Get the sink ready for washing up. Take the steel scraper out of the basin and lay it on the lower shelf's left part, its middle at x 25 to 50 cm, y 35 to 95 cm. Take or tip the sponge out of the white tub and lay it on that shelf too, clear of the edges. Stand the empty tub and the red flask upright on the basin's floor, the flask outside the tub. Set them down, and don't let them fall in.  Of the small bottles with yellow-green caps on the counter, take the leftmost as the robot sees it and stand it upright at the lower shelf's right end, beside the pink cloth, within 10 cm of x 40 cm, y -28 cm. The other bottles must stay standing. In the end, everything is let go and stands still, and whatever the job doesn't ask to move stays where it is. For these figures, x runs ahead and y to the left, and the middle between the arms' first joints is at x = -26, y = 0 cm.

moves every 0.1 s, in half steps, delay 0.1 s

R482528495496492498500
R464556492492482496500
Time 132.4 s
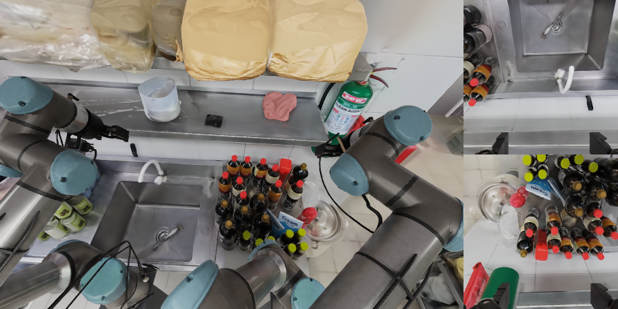C549 R584627361503587549400499508088 L403625376506587549400502509087

R439596484486468493494
R417630481481458491494
R401654476477450489490
R391670473475446486490
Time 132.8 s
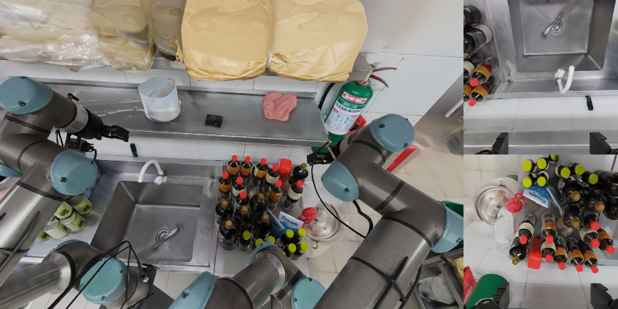C549 R578637360500590544400501497087 L403625376506587549400502509087

R386680471475444486488
R384684469475442486492
R382686469475440486489
R382686469473440486492
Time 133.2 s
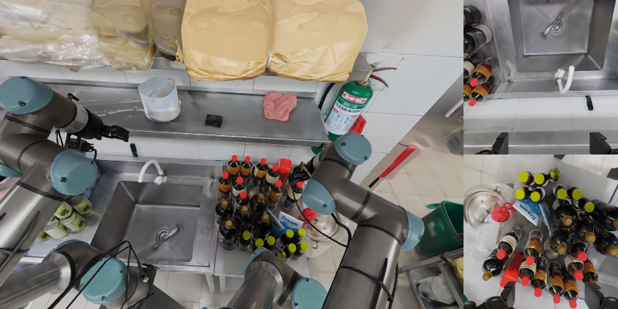C549 R565657356496594534404505474077 L403625376506587549400502509087

R382688469473440486489
R382688469473440486492
R382688467473440486490
R382688467473440486492
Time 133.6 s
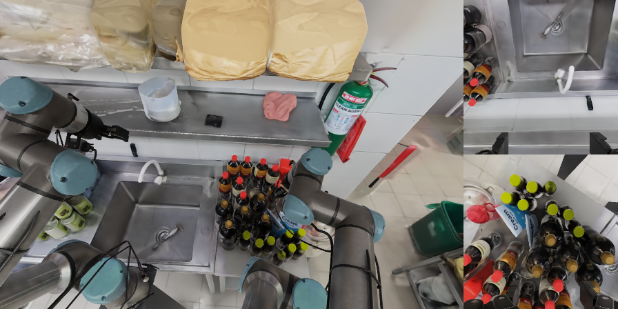C549 R551680353494597522413506451069 L403625376506587549400502509087

R382688467473440486489
R384688467473440486492
R392692469475444486490
R402698470477450487492
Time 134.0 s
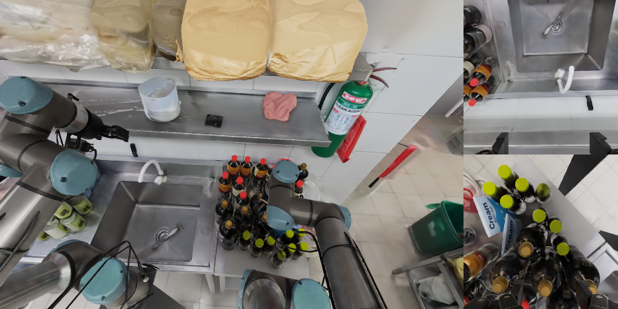C549 R537702350496599510429504430061 L403625376506587549400502509087

R423706475483460491494
R441712480486470493500
R463710484492482496500
R479706489496488498500
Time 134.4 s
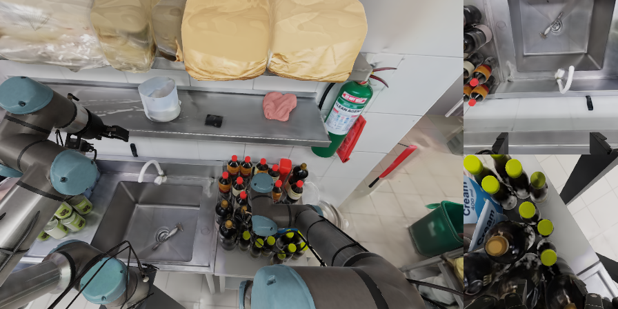C549 R527726348499600501442501418054 L403625376506587549400502509087

R489686489498494498500
R495668492
R497638492
R498614494
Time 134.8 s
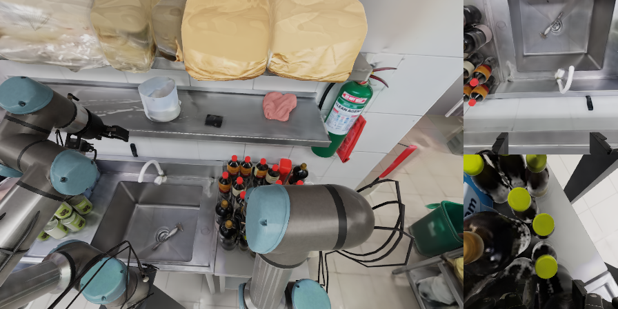C549 R525749347500600500445500416054 L403625376506587549400502509087

R498578496
R500550496
R500528498
R500514498
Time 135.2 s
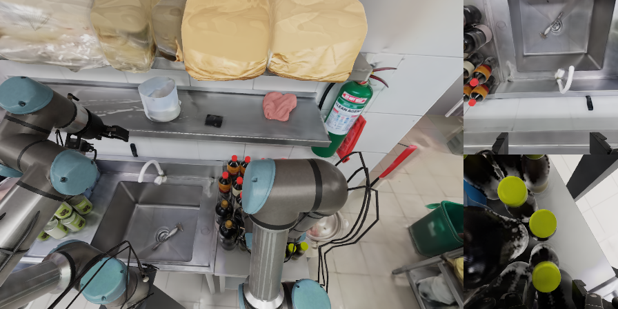C549 R525760346500600500445500416054 L403625376506587549400502509087

R500506498
hold
hold
hold
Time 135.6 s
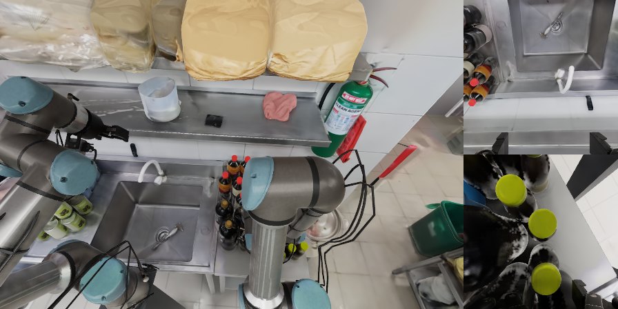C549 R525761346500600500445500416054 L403625376506587549400502509087

hold
R502514502500496500500
R506528502500494500500
R506538502500492500500
R506544502
R504544502
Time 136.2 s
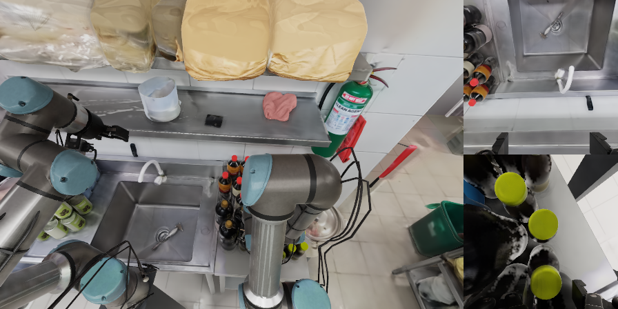C549 R525764346500600500447500415054 L403625376506587549400502509087

R502542502
R502532502
R502522504
R502512504500500500460
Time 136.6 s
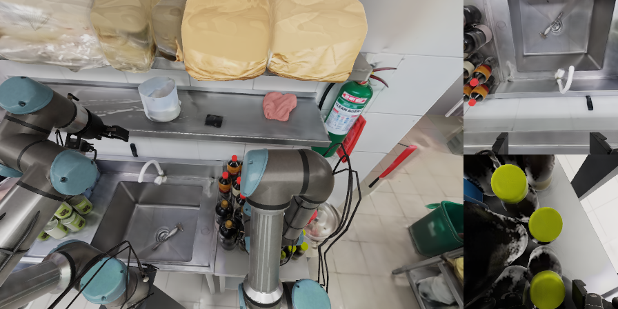C549 R526769346500600500448500414054 L403625376506587549400502509087

R502506504500500500460
R500502502500500500460
hold
R500500502500500500460
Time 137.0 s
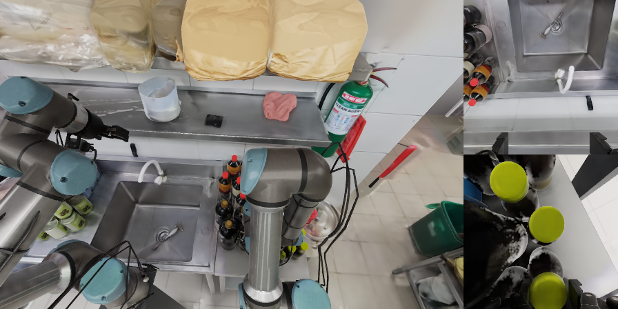C549 R526770346500600500448500414043 L403625376506587549400502509087

R500500502500500500461
R500500502500500500461
R500500500500500500461
hold
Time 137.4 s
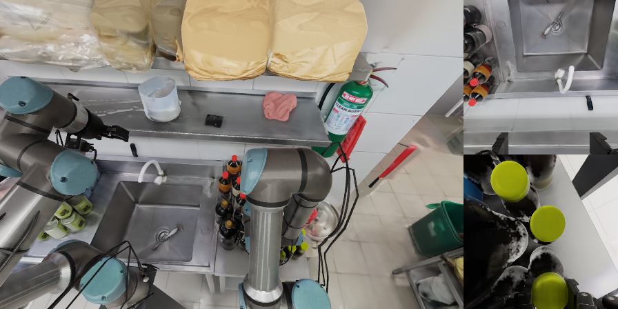C549 R526770346500600500448500414040 L403625376506587549400502509087

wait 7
R500472498
R500444496
R500410496
R500386494
R499352492
R499326490
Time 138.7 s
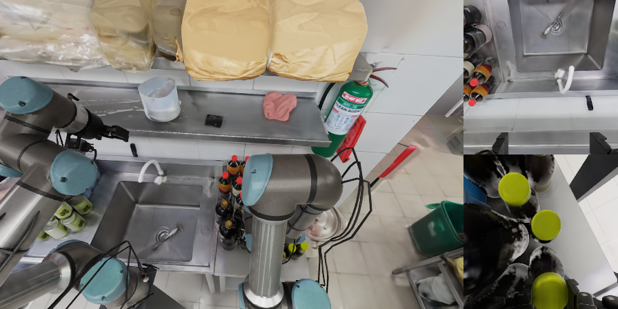C549 R526761346500600500448500414040 L403625376506587549400502509087

R499302490
R499288488
R499278488
R499272486
